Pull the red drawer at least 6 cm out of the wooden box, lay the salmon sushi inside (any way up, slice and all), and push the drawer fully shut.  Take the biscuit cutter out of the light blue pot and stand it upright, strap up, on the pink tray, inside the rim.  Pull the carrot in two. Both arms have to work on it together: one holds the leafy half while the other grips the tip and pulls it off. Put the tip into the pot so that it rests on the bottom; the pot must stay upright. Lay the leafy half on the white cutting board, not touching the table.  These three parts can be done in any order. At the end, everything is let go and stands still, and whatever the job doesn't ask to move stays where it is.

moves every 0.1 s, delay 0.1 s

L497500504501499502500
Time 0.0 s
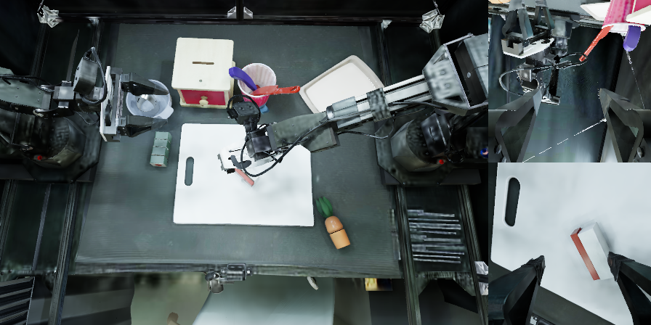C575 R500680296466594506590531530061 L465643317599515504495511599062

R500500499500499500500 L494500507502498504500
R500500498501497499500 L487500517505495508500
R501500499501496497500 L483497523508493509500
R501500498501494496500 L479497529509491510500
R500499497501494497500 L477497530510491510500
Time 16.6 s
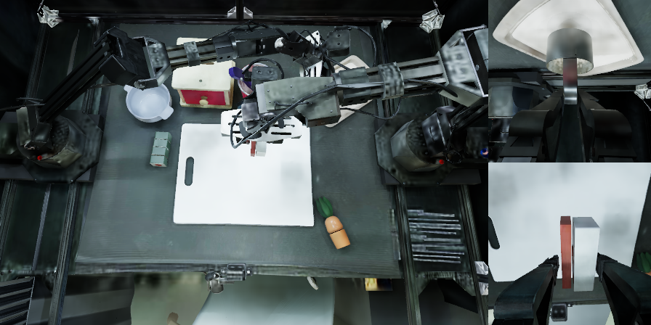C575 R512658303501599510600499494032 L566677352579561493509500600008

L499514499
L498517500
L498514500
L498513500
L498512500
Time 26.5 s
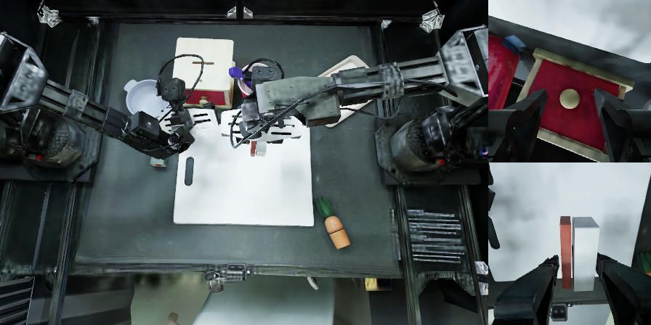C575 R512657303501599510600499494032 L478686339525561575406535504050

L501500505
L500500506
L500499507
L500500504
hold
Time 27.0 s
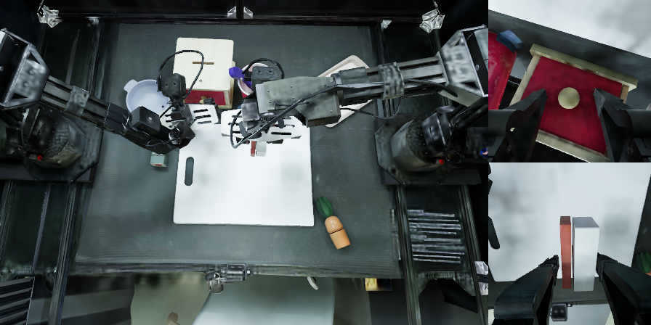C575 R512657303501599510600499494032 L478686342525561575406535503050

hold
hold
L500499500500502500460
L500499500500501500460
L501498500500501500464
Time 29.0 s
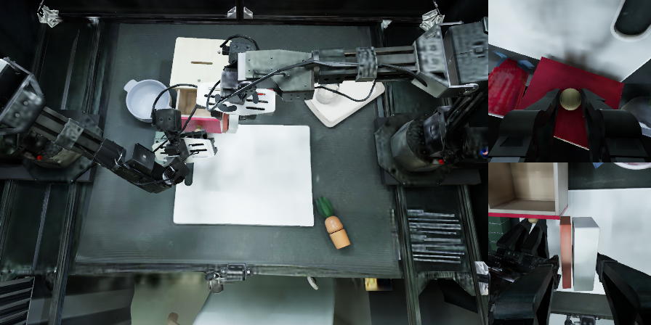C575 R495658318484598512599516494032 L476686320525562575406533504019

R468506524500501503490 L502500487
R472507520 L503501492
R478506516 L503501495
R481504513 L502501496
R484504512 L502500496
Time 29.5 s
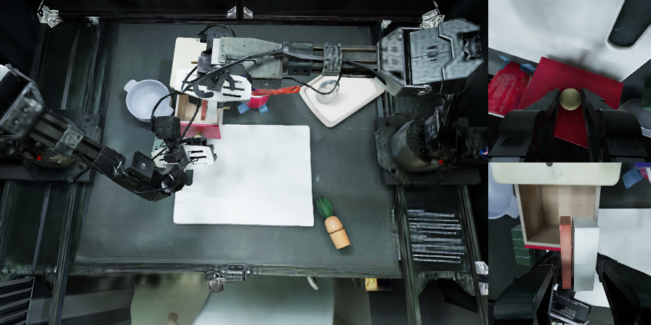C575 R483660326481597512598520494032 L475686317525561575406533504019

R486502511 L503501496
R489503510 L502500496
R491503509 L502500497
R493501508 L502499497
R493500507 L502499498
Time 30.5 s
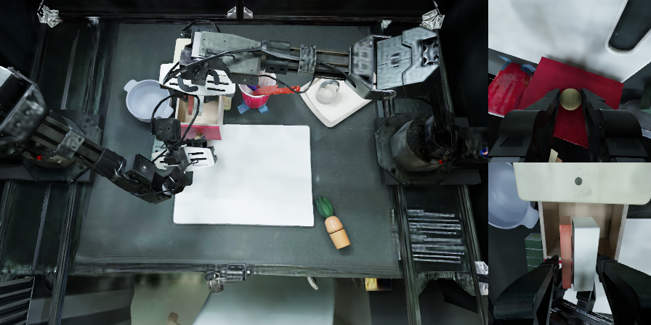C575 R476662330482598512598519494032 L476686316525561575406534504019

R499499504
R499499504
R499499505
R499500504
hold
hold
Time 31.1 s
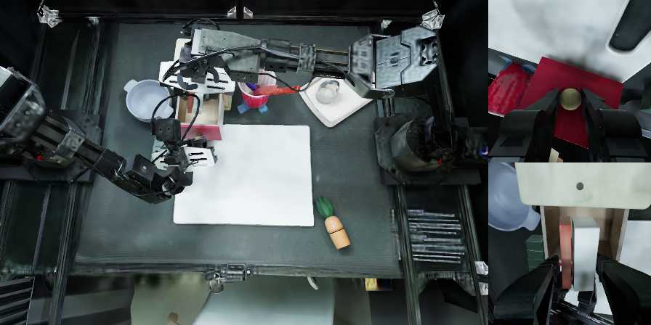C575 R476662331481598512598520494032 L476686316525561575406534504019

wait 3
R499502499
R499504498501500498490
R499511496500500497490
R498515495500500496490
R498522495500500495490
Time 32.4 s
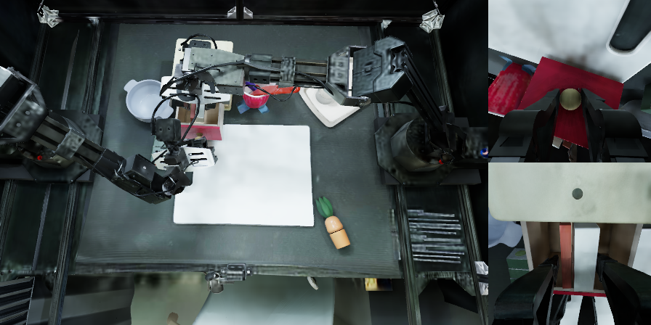C575 R475676331492599511599509494032 L476686316525561575406534504019

R500519496501500496490
R500516496
R500513495
R500512495500500499490
R501512495
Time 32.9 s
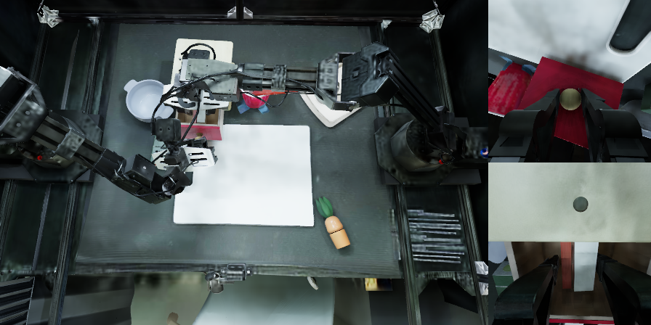C575 R475684332496599512600505494032 L476686316525561575406534504019

R502512495
R502511495500500498490
R502512495
R502512495
R502508495
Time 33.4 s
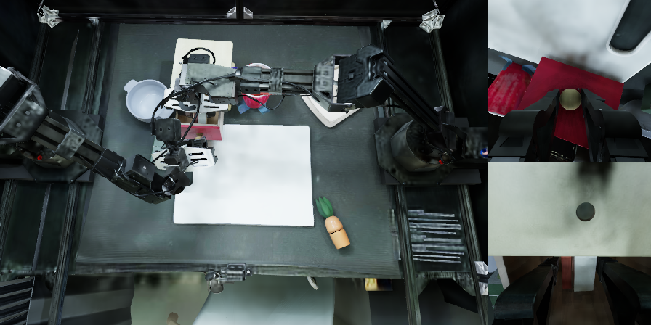C575 R475688332497599511600504494032 L476686316525561575406534504019

R502505495
R503504495
R503504495
R503503495
R502502496
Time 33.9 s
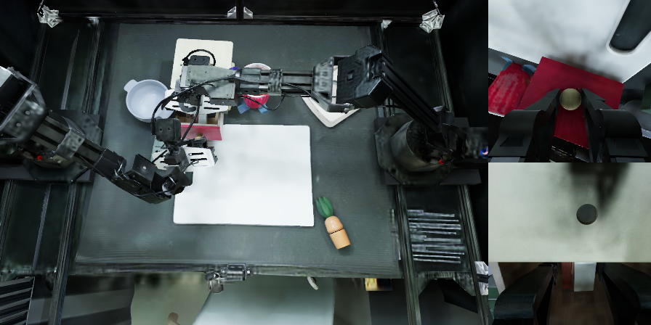C575 R475689331497599511600503493032 L476686316525561575406534504019

R501500497
hold
hold
R499498500
hold
hold
R499498500
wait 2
R499498500
R499498501
hold
R499498500500500500514
R499499500500500500509
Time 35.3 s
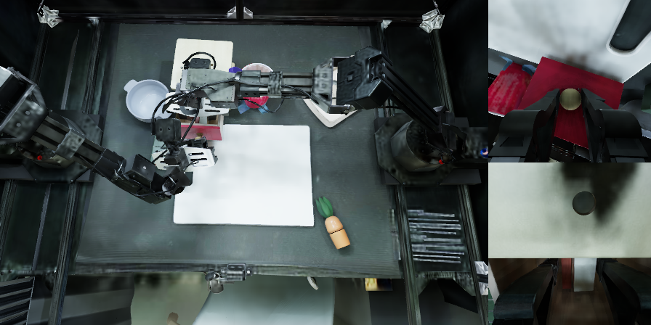C575 R476690330498599511600503494033 L476686316525561575406534504019

R500500500500500500507
hold
hold
hold
R501493499
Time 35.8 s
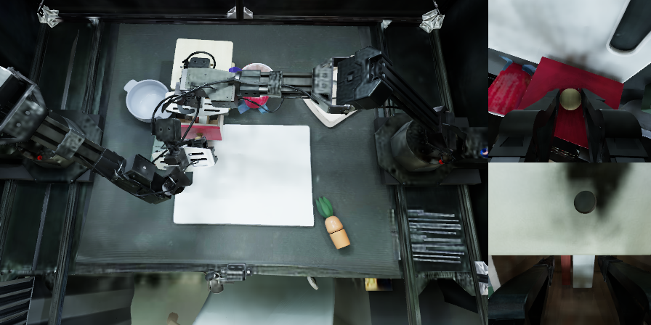C575 R476689330498599511600503494041 L476686316525561575406534504019

R500485500
R500471499500500503500
R499460499500499505500
R498455500501499507500
R502456499500499507500 L499501501
R505455498500499508500
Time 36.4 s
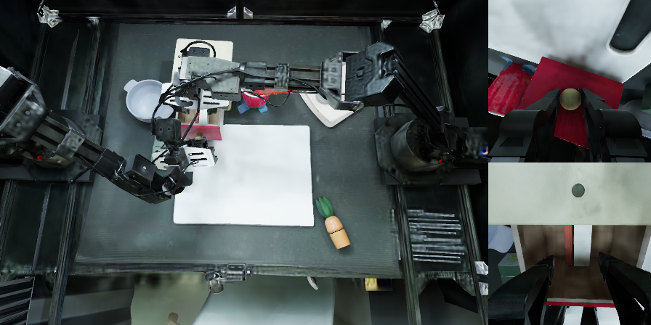C575 R475678330494599512600507493041 L476686316525561575406534504019

R506462498500499507500
R514469495499497504500 L500500507
R523476491497496502500 L501500513
R531480488496495500508 L500500521
R534485487496495499508 L499499529
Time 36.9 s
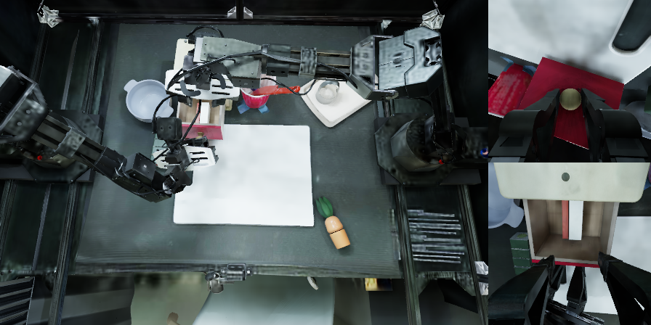C575 R481664328487599510599514496042 L477686317526561575406534505019

R537489487496495498509 L499499531
R537490486496494498505 L499500532
R536494483496494497505 L499499532
R534498479496495497500 L498500532
R532504474496495497500 L498499532
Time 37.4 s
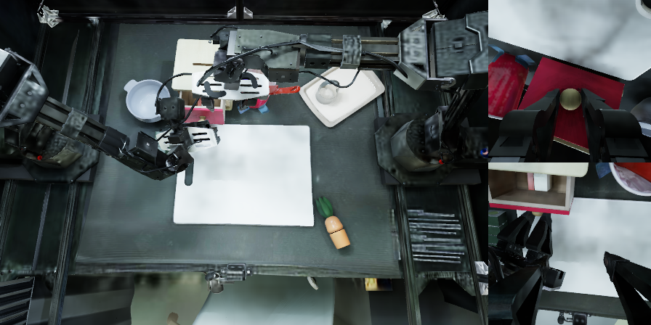C575 R496659322489599503599511502054 L478686329526561575406534505019

R530507471496494497500 L498499531
R529509470496494497500 L498499530
R528510469496494497500 L498499528
R529511470496494497500 L498499522
R529512469496494497500 L497500517
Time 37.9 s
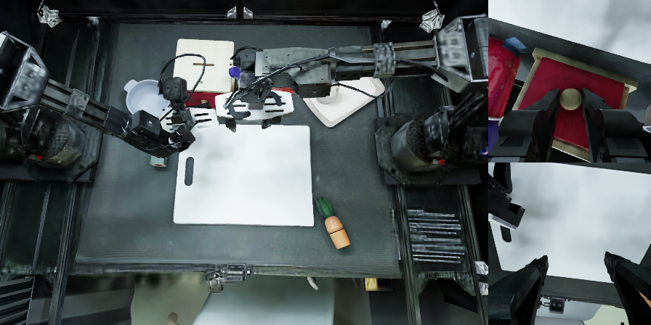C575 R508660310492600497599508508054 L478686340526561575406534505019

R529512469496494497500 L497499510
R529512470496494496500 L497499507
R529512470496495496500 L496500505
R529512470496495496500 L496500505
R530513470496495496500 L495499506
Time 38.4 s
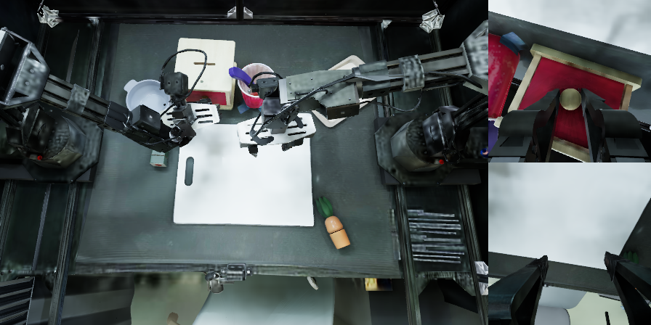C575 R519663297496600491599506516054 L479686342527561574406534506019

R530514470496495496500 L495499506
R530514470496495496505 L496500505
R530513470496496496505 L496500504
R530513470496496496500 L496500504
R530513470496495496500 L497501503
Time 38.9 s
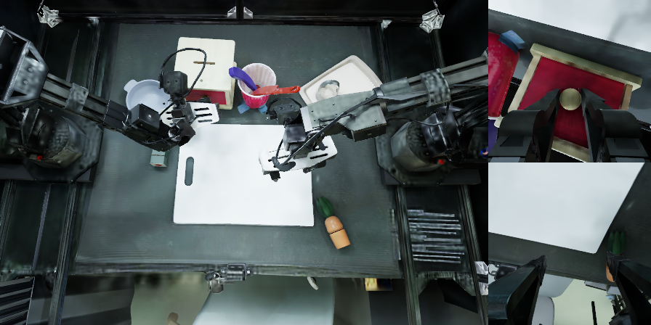C575 R531666284499599485597504523059 L479686343527561575406534506019

R531514471497495495500 L498501502
R531514471497496495500 L498501501
R531514471496496495500 L498501501
R531515471496495495500 L499501501
R531516472497496495500
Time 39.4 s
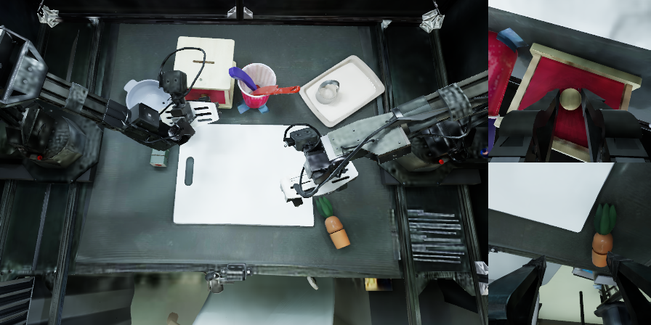C575 R542670271504598480595502530059 L478686343527561575406534506019

R531517473498497496500
R529519476499498497500
R527520479499498497500
R522518485500499497500
R519516489500500497500
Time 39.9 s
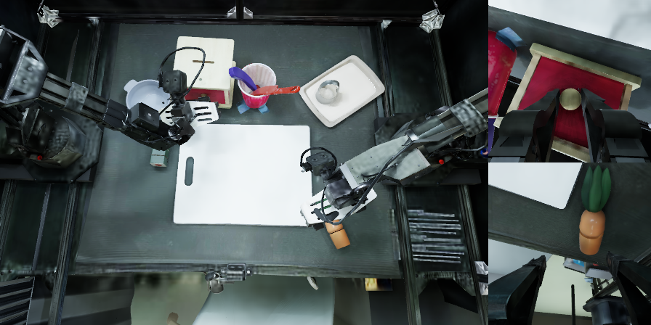C575 R553674260507597477594502534059 L478686343526561575406534505019

R517515491500500497500
R516515493501500497500
R514514494501500497500
R513513496501500497500
R510512497501500497500
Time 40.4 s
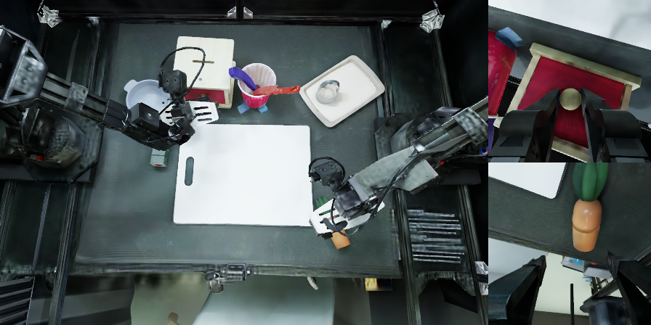C575 R557677255507597476594502534059 L478686343526561575406534505019

R510512498501500497500
R511513498502500497500
R512513497502500497500
R510512498502500497500
R508511500502500497500
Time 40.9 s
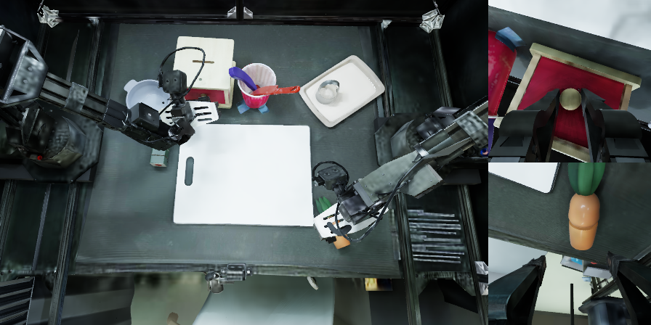C575 R560679253506597476594502534059 L478686343526561575406534505019

R507510502502500496500
R506510503502500497500
R506510503502500496500
R506511503502500496500
R505508502501500497500
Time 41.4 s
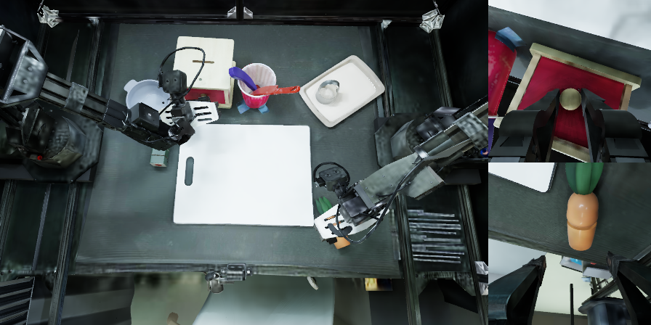C575 R560680253507597476594501534059 L478686343526561575406534505019

R503505501
R502503501
hold
hold
hold
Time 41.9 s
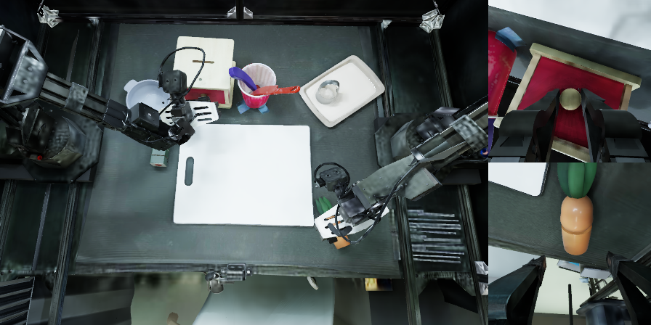C575 R562682254510597477594499534059 L478686343526561575406534505019

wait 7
R499503501 L499501500500500500517
R499507502 L500500501500500500517
R498514504500499501500 L500500500500500500527
R498520507 L502500496500501500516
R497521507 L502501496500502500508
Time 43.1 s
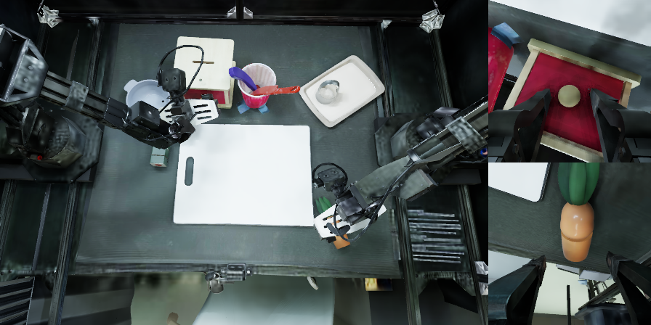C575 R561685255509597477594499535059 L478686345525561575406534503044

R498521507 L501500497
R498520506 L501500495
R498520505 L500500493
R499514505 L499498488500501500509
R499509503 L499498484500501500509
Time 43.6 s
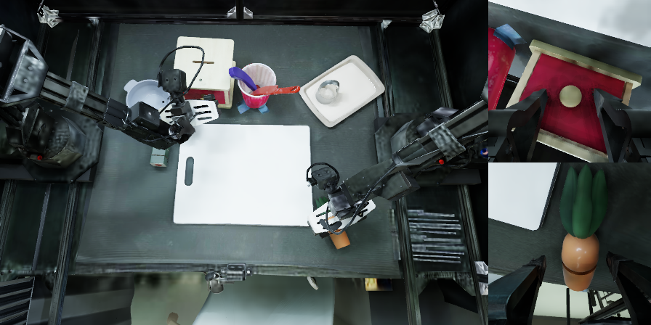C575 R560694257509597477593500536059 L478686344526561575406534504050

R500506502 L499496484500500500505
R500504502 L500496485
R500503501 L501496489
R500501501 L501496490
L501496490
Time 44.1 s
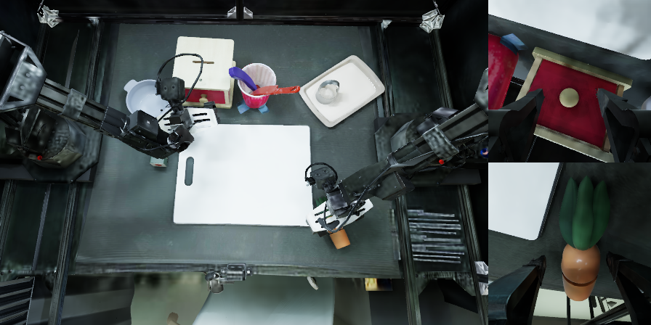C575 R560696258509597477594500535059 L477685339525561575406534504057

L500496489
L501496490
L502496492
L501496495
L501497496
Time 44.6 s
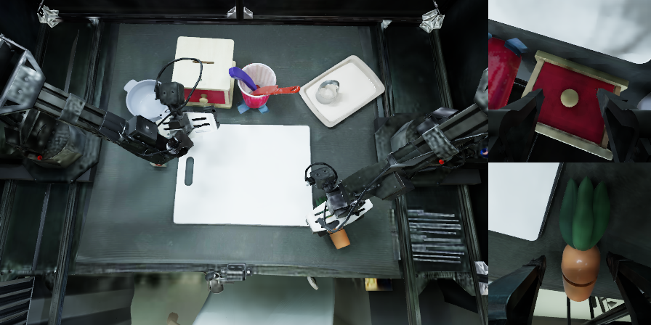C575 R560696258509597477594500535059 L477685336525561575406534503057

L501497498
L501497497
L501497497
L501497498
L501497499
L501498499
hold
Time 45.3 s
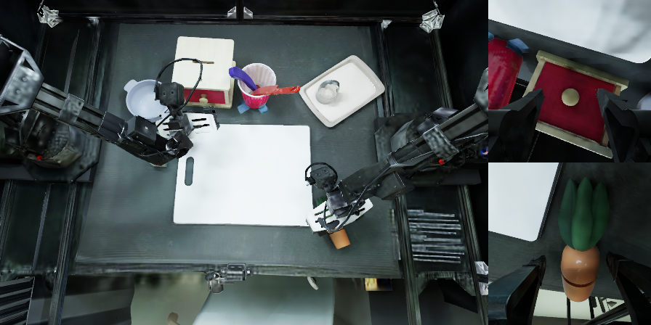C575 R560696258509597477594500535059 L477684335525561575406534504057

hold
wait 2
R500501500500500499460
R499500500500500500460
R500501501500500500460
R500501500500499500464
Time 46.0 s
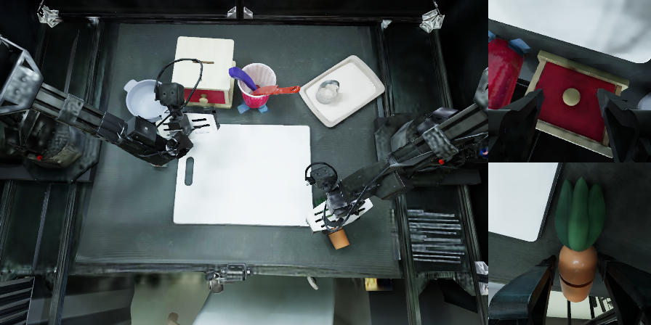C575 R560696258509597477594499535037 L477684335525561575406534504057

R500500500500500500464
R500500500500500500464
R501494499 L500499496500502501500
R501487497 L500498491501504502500
R496478498500503500490 L502496478501509504500
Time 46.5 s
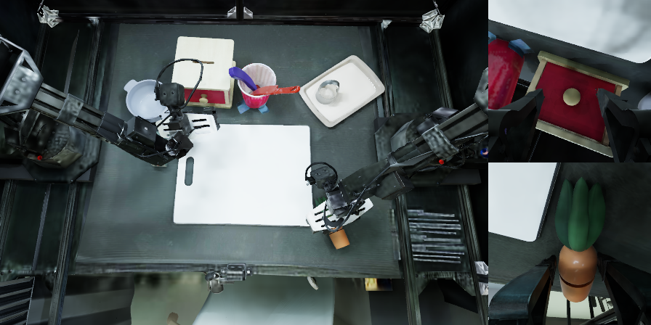C575 R561695258510597478594498535037 L477684334526561575406534505057

R488472499500506501490 L502496470502512505500
R477476505499511502490 L502495463502514505500
R470483511499515502490 L502494461503515506500
R463488516500519502490 L502494461503515507500
R462490517500519502490 L502494462503514506500
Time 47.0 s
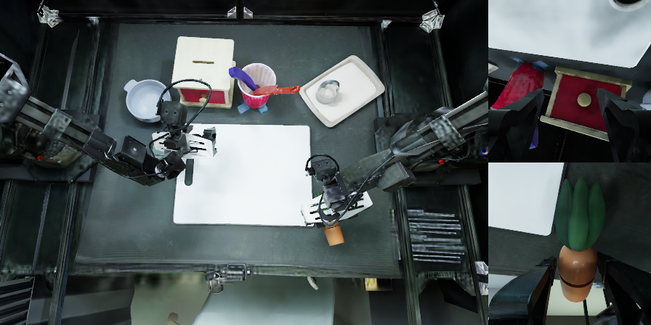C575 R555689261508597477598497520037 L478682320536561571407525526057

R462493518500519502490 L503494461502514506500
R462495518500519502490 L503494461503514506500
R461494519500519502490 L503493459503515506500
R462494519500519501490 L502494460503515506500
R462495519500519501490 L503495459502515506500
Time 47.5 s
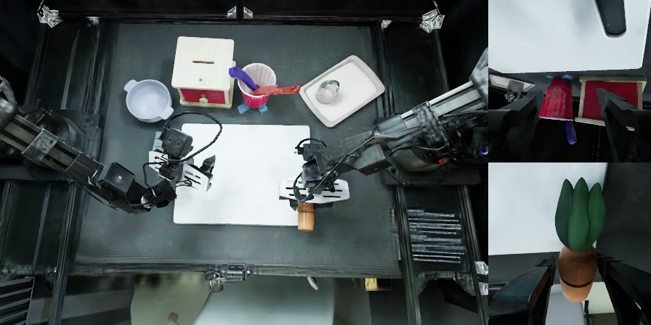C575 R540687270500597476599498490037 L480679302546561564413513548057

R461494519500519502490 L504494460502515506500
R462494519500519502490 L503496461503514507500
R462494520500519502490 L503496461503514506500
R461494520500519502490 L508501466502511505500
R461493520500519502490 L513505471502509505500
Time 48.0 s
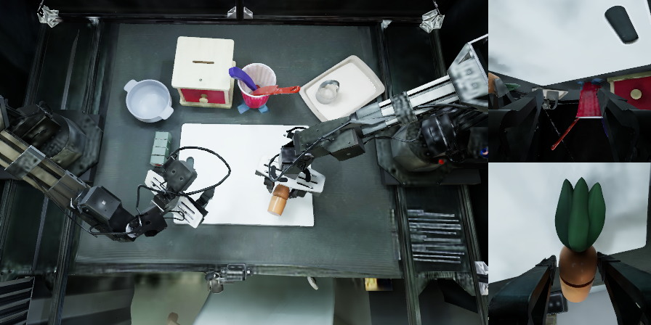C575 R525686279492597478592498460037 L481675285554564555426504567057

R462493520500518502490 L518509480501505503500
R467493517500515502490 L520511487
R473493514500512502490 L517511492
R477493510500510501490 L513508497
R480494509500509501490 L510507500
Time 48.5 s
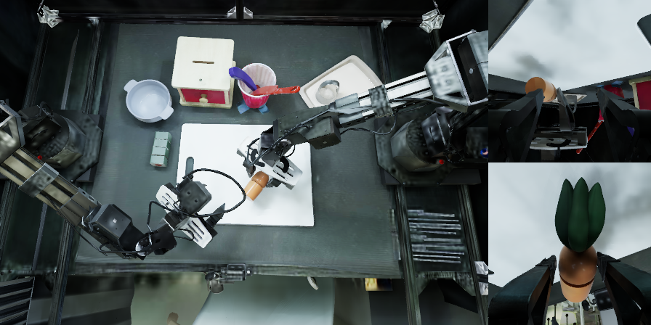C575 R513685287487597480579498439037 L487677276556565552431502573057

R481494508501507502490 L507507503
R484494507501506502490 L506507503
R486494505500505502490 L506506503
R488494504500504502490 L506505503
R489494505500504502490 L504505504
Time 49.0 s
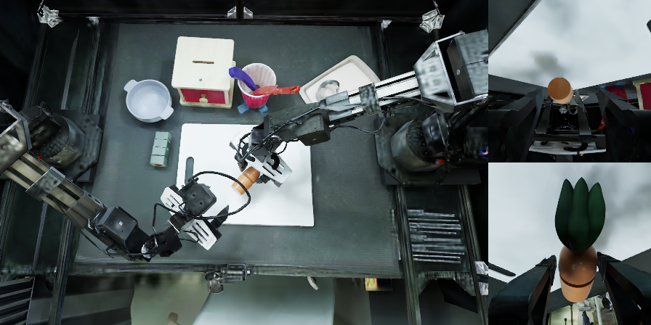C575 R508685289485597482573498432037 L489678276556565552431502573057

R488493505500504502490 L504505504
R487493505500504502490 L503504504
R490494504500503501490 L503505503
R492494503 L502503503
R494494501 L502502501
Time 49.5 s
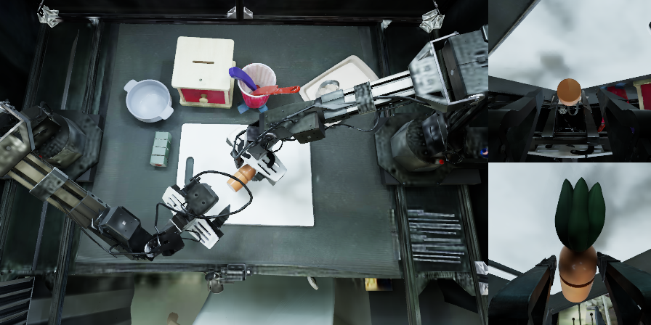C575 R506685291485597482570498428037 L490679276556565552431501572057

R494494500
R494493500
R495494500
R496495500
R497496500
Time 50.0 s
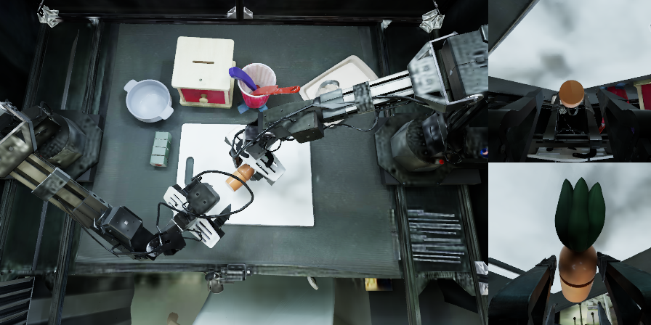C575 R505684291484597482569498428037 L490679276555565552431501572057

R498496501
R499498500
hold
R499498500
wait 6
L502501504
L505502508
L511503514501499500500
L513504516
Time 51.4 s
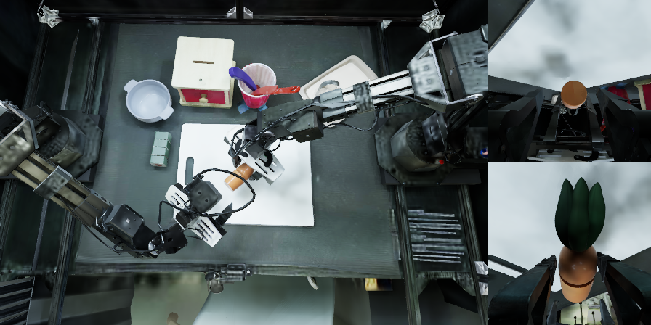C575 R504684291484597482569499428037 L492679278555565552431501572057

L512504516
L511502513500499500500
L510502509
L508501507
L507501505
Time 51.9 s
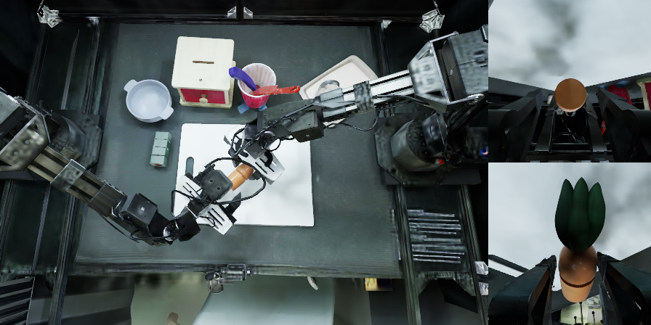C575 R504684291483597482569499428037 L496681284554564554430500571057

L506501505
L506501504
L506500505
L505500504
L503499502
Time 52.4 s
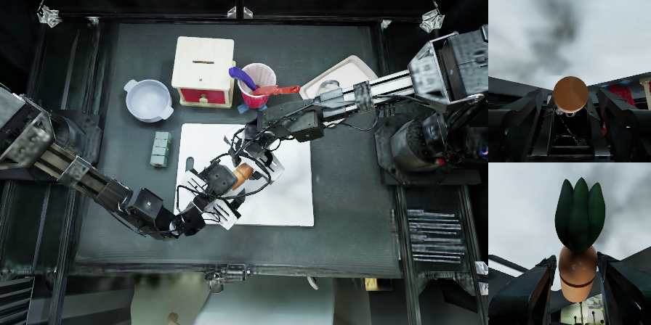C575 R504684291483597482569499428037 L499681286554565554430500571057

hold
hold
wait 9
L500501500500500500460
L500500500500500500460
L500500500500500500460
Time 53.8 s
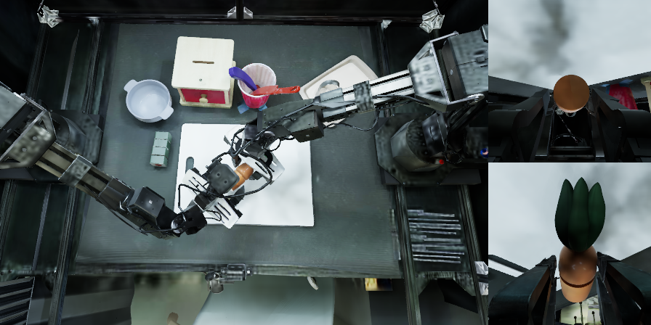C575 R504684291484597482569499428037 L499681287554564554430500571039

L500500500500500500465
L501500500500500500465
L500501500500500500465
L498500497
L496500496
L491500492
L487500488
L482500490499501501490
